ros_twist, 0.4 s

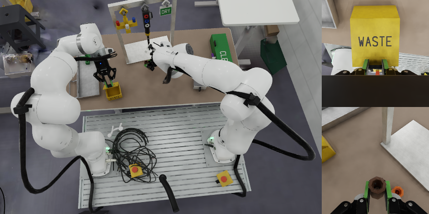R 484 37 122, 29 66 -69, 88 -47 -9, 28. L 359 276 129, -59 -10 -80, 17 -99 0, 28. Camera -182 3 1127, 34 -2 -94, -9 -100 -1

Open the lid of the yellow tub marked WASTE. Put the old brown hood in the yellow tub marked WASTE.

right_twist: {linear: {x: -0.074, y: 0.049, z: 0.016}, angular: {x: -0.22, y: 0.16, z: -0.18}}
right_gripper: {position: 0.000}
left_twist: {linear: {x: 0.032, y: 0.006, z: 0.012}, angular: {x: -0.07, y: 0.36, z: 0.00}}
left_gripper: {position: 0.000}
